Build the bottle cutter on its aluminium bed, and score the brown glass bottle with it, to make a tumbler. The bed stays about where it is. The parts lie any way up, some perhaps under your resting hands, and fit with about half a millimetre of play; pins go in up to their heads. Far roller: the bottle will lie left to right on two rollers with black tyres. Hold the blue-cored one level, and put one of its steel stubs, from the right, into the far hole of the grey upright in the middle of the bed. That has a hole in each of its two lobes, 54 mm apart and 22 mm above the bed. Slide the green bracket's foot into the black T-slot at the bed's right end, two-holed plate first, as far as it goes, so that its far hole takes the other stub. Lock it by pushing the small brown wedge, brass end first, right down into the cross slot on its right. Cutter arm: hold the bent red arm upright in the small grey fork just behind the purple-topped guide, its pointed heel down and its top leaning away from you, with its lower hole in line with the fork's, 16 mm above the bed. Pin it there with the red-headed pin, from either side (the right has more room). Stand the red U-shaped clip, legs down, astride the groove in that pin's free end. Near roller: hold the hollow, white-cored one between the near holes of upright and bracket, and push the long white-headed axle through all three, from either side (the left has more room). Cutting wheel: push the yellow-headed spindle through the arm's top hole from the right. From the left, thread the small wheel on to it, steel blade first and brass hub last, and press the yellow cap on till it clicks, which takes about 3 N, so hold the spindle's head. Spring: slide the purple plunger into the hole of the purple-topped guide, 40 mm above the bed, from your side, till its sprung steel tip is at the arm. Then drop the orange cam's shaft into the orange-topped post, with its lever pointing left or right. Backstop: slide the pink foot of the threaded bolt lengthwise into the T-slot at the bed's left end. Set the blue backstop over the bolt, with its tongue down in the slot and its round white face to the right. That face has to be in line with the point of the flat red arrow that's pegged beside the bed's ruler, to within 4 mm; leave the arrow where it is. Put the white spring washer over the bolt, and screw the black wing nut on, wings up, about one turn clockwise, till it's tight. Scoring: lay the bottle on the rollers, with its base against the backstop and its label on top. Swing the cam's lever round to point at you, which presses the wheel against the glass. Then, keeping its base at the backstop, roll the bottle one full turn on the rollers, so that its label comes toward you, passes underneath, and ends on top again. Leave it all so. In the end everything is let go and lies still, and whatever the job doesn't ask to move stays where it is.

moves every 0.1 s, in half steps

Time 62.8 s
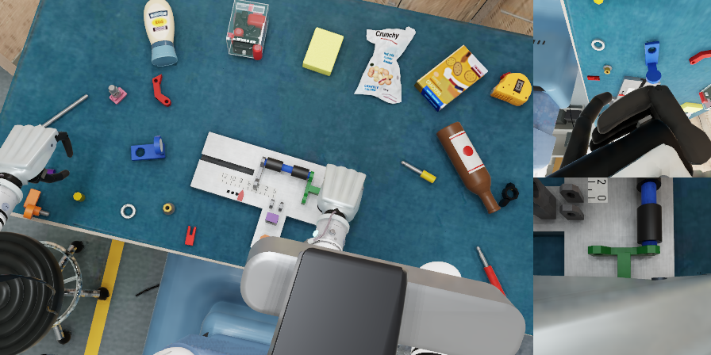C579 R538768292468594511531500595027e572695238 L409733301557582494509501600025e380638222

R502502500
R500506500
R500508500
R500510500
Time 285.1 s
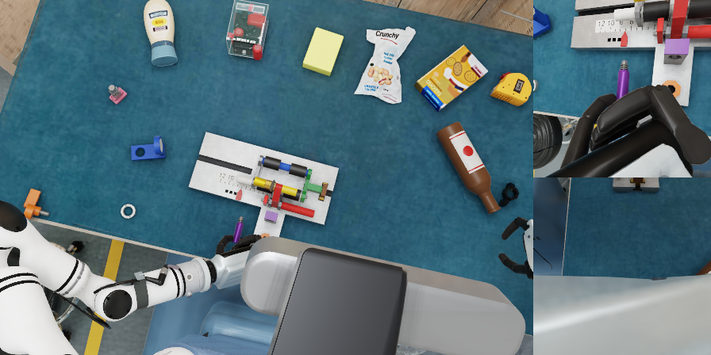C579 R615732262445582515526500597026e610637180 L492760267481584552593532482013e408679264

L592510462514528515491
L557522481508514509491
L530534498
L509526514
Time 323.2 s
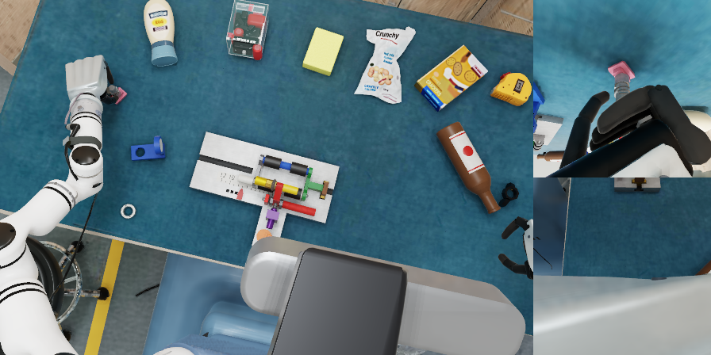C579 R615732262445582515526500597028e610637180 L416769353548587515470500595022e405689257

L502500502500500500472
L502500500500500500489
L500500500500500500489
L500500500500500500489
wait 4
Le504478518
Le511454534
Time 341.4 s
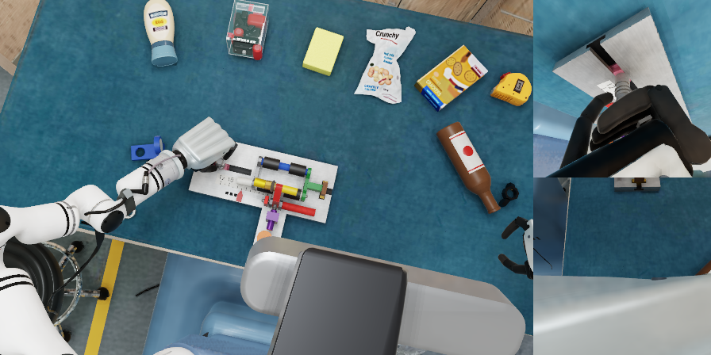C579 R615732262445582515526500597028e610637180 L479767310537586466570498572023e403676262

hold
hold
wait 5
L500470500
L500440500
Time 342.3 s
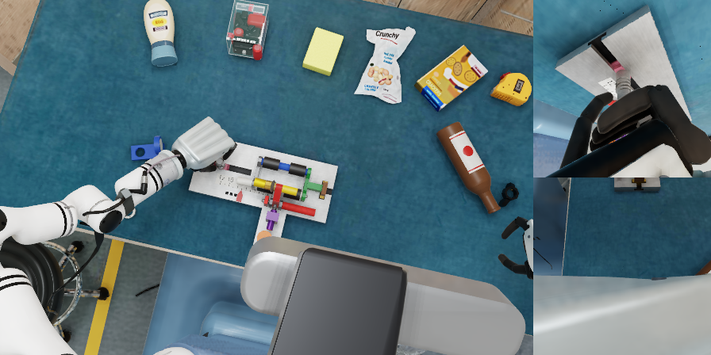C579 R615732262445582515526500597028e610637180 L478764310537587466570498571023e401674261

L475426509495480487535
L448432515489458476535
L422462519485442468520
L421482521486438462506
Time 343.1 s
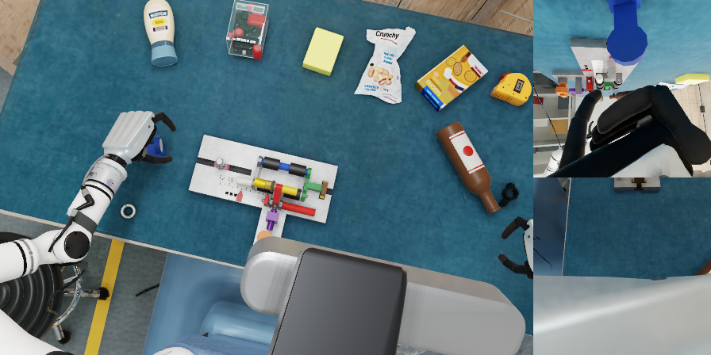C579 R615732262445582515526500597028e610637180 L451753317584555500502497600054e387675245

L436522516492468481500
L465536508497488495500
L490526500
L498510498
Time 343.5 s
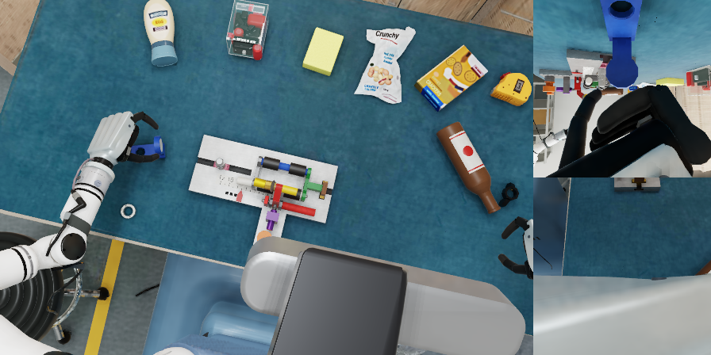C579 R615732262445582515526500597028e610637180 L444757319586551507492500600054e387679242

hold
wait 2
L502512498
L502520500
L502522498
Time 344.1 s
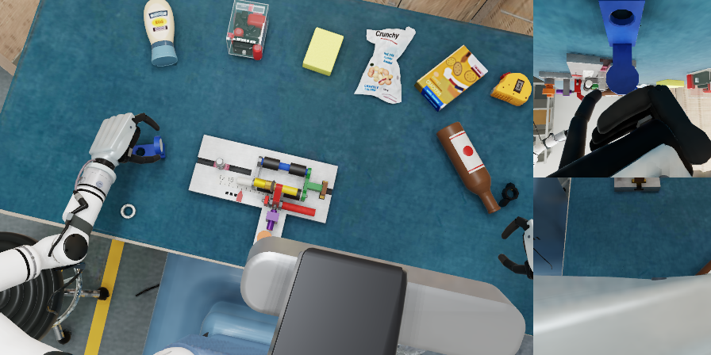C579 R615732262445582515526500597028e610637180 L444760319586551507492500600054e387681242

L500514500
L500512500
L500514500
L502516498
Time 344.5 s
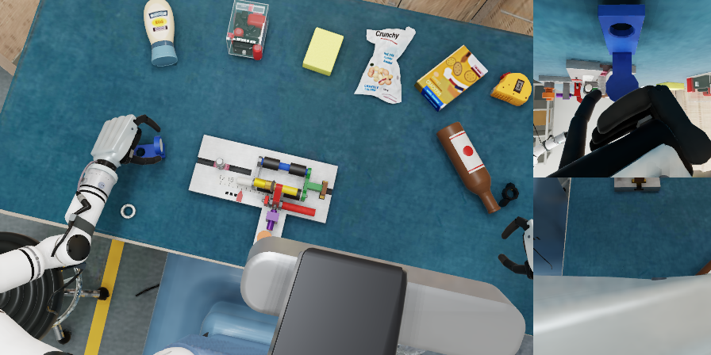C579 R615732262445582515526500597028e610637180 L444763319586551507492500600054e388683241

L500516498
L500510500
L500504500500498500460
L500500500500498500460
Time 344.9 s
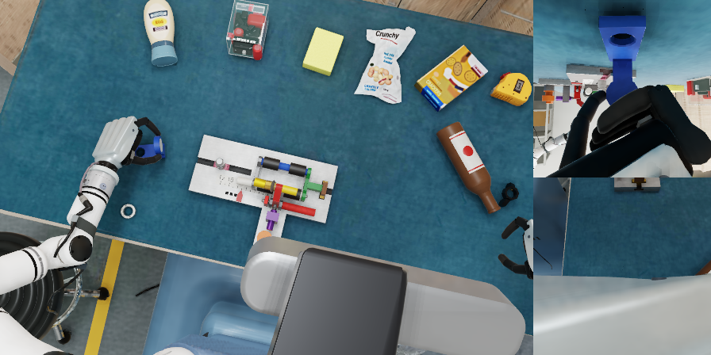C579 R615732262445582515526500597028e610637180 L444764319586551508491500600039e389685241

L500498500500500498465
L500498500500500500466
L498500500500500502466
hold
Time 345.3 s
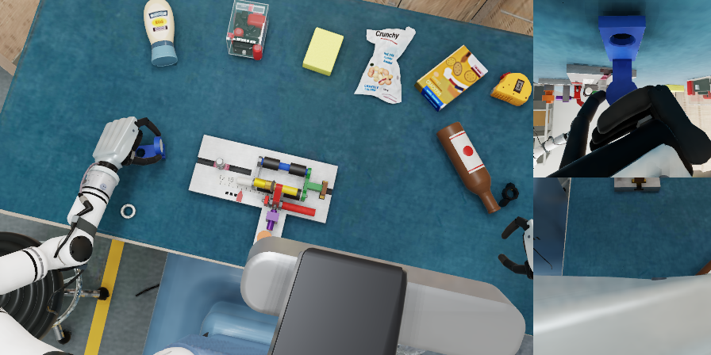C579 R615732262445582515526500597028e610637180 L444764319586551508491500600039e389684241

hold
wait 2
L500472502
L502446502
L515416501502506498490
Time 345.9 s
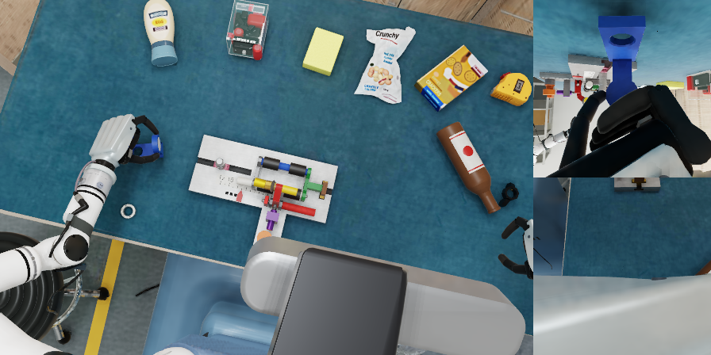C579 R615732262445582515526500597028e610637180 L445758318586551507492501600039e387679242

L528402496502510498490
L549426491502514500490
L565458486502514500490
L570474483500514500490
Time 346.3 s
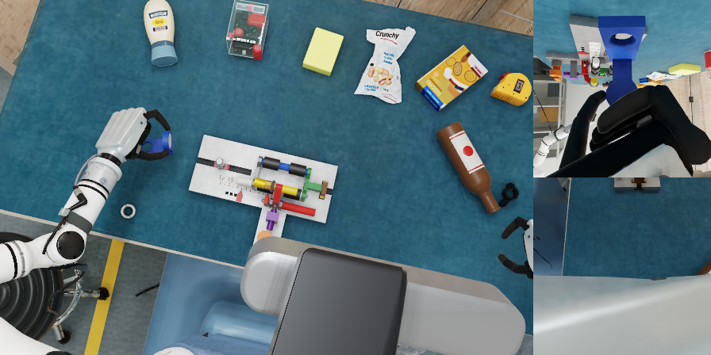C579 R615732262445582515526500597028e610637180 L454746316586551500501500600039e386670245

L570484483500514500490
L572490484500514500490
L573496480500516498490
L575496480500516498490
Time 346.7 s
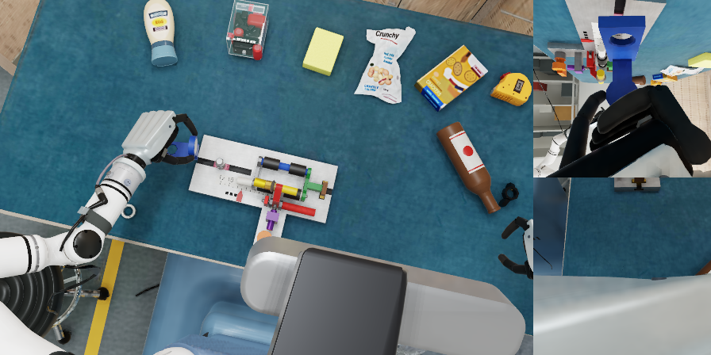C579 R615732262445582515526500597028e610637180 L468744313585551491511500599039e390671251

L575500480500514500490
L578498481500514500490
L570500483500512500490
L558500485500510498490
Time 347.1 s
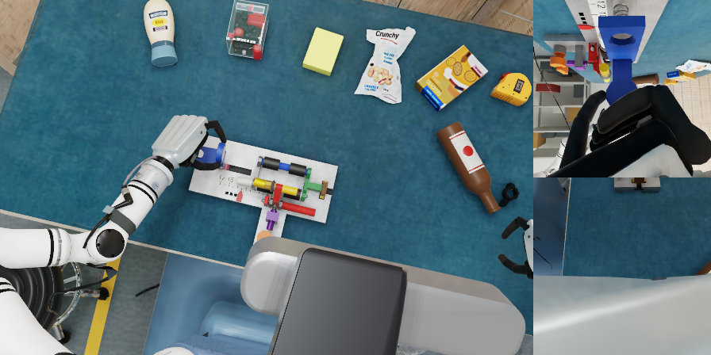C579 R615732262445582515526500597028e610637180 L482744309584551483520500598039e396674257

L548502486500506498490
L537502490500504500490
L525500493
L518506496
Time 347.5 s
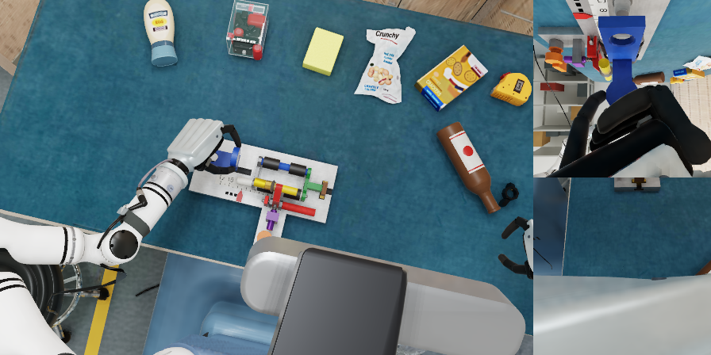C579 R615732262445582515526500597028e610637180 L488745308584551481522500598039e400676260

L514514497
L512514497500502500490
L512510497
L512508497
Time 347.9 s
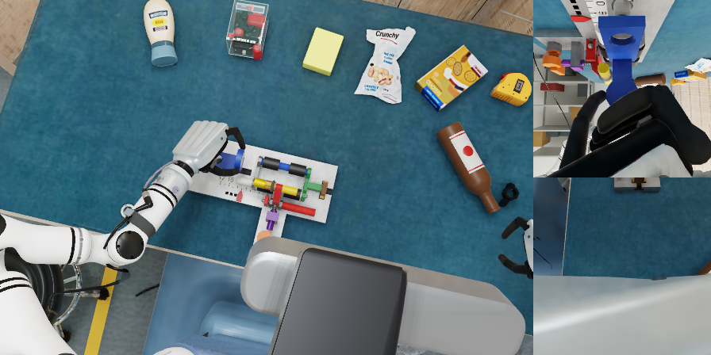C579 R615732262445582515526500597028e610637180 L491747307584551481522500597039e402678260

L507508496
L502508500
L500508502
L500508500
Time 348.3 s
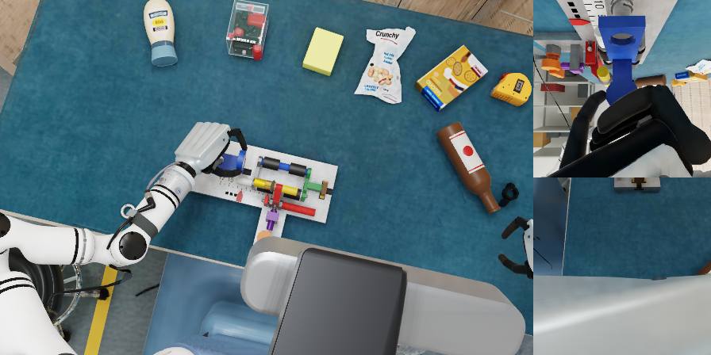C579 R615732262445582515526500597028e610637180 L491749307584551481522500597039e402680260

L502506500
hold
hold
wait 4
L499502496502502498490
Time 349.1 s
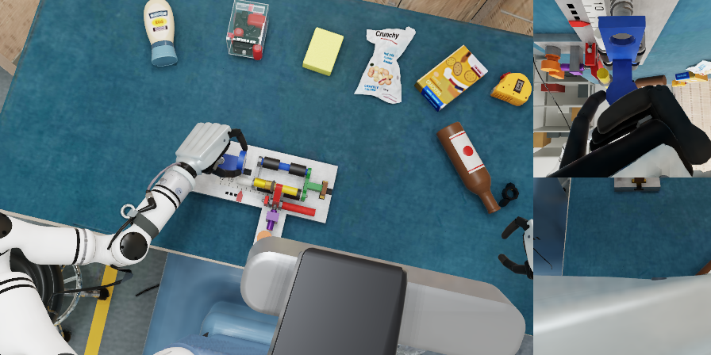C579 R615732262445582515526500597028e610637180 L491749307584551481523500597039e403681260

L497504495503504497490
L495510495
L498512498
L500510500
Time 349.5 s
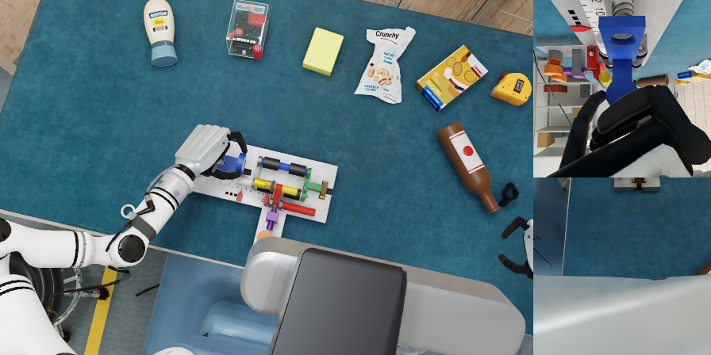C579 R615732262445582515526500597028e610637180 L491751306584550480524498597039e402683258

L500512500
L500514500
L500512500
L500510500
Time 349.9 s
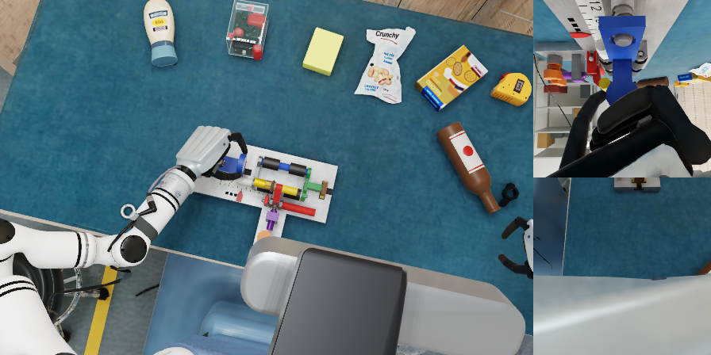C579 R615732262445582515526500597029e610637180 L491753306584550480524498597039e402684258

L500512500
L498514498
L500500500
L500500500500500500490
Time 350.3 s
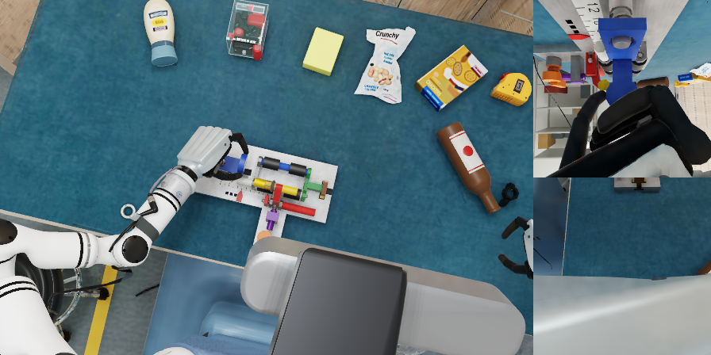C579 R615732262445582515526500597029e610637180 L491754306584550480525498597039e403685257

hold
hold
hold
hold
L496498499499500494490
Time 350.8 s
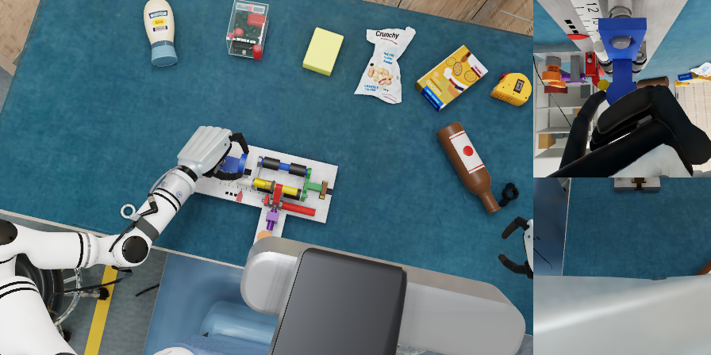C579 R615732262445582515526500597029e610637180 L492754306585549480525497597039e402686257

L494498499500498490490
L494504499
L496508499
L500500500
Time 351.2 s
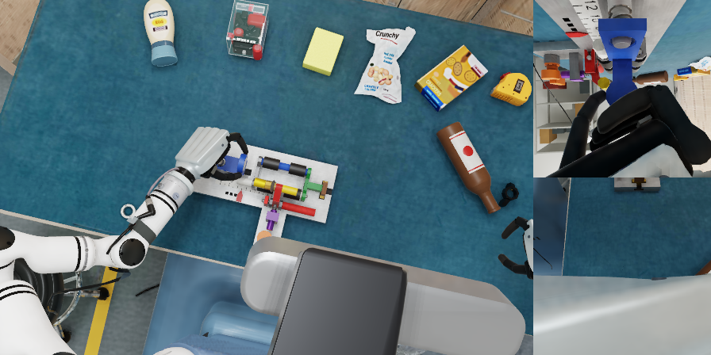C579 R615732262445582515526500597029e610637180 L491753306587546481524495597039e401687255

L500500500500500500490
hold
hold
hold
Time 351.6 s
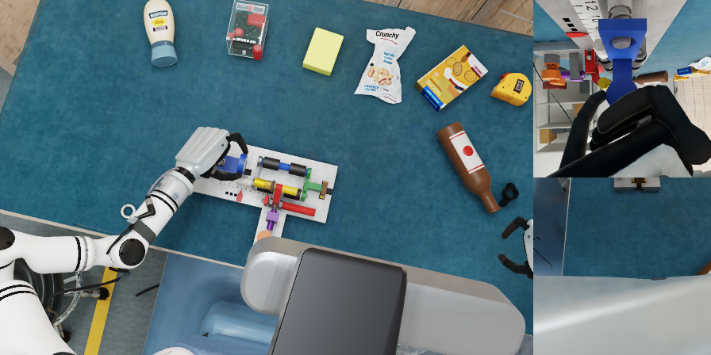C579 R615732262445582515526500597029e610637180 L491753306587546481524495597039e401687255

hold
L496498499500500498490
L494496499497500497490
L494498501
hold
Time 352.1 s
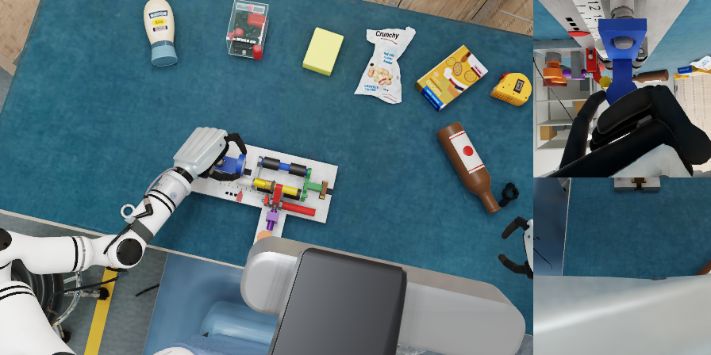C579 R615732262445582515526500597029e610637180 L491753306587544480524496597039e400687254

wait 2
L500502500
L500506500
L500510500
L500512500
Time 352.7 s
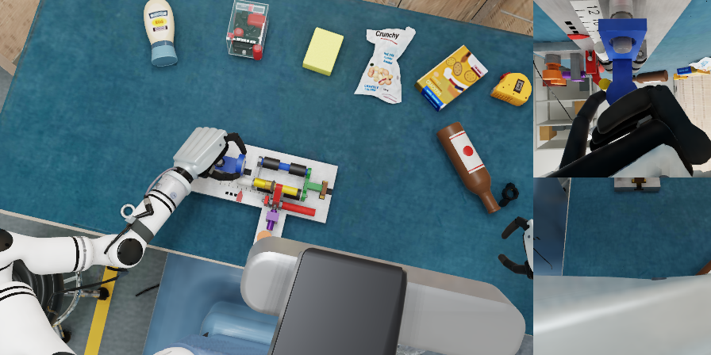C579 R615732262445582515526500597029e610637180 L490754306588544480524496597039e400688254

L500512498
L502512498
L502512498
L502512498
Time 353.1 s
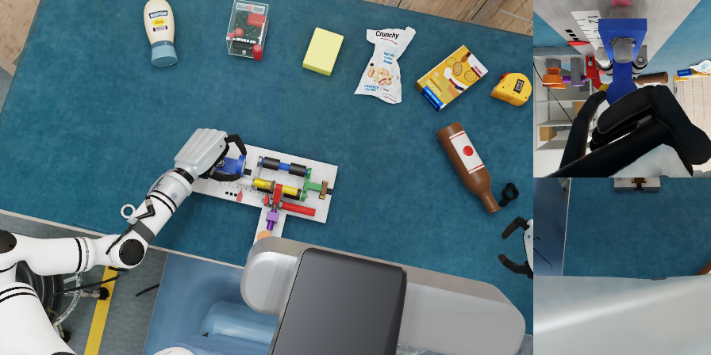C579 R615732262445582515526500597029e610637180 L490757306588544480524496597039e401689253

L500512498
L500512498
L500512498
L502512498
